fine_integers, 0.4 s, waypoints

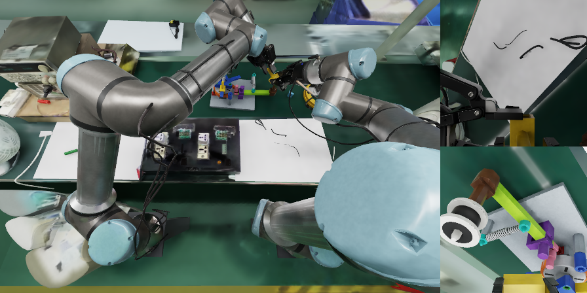R 603 -228 223, 55 44 -71, -75 63 -20, 36. L 627 -199 244, -36 -64 -67, 55 44 -71, 36. Camera 76 1 753, 38 0 -93, 1 -100 0
60295,-22772,22318,-10942,21054,1862,3607,62676,-19885,24389,-10531,-25805,12193,3633

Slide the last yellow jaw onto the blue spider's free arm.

60283,-22749,22307,-10961,21033,1862,0,61168,-21819,22069,-10518,-25786,12179,3664
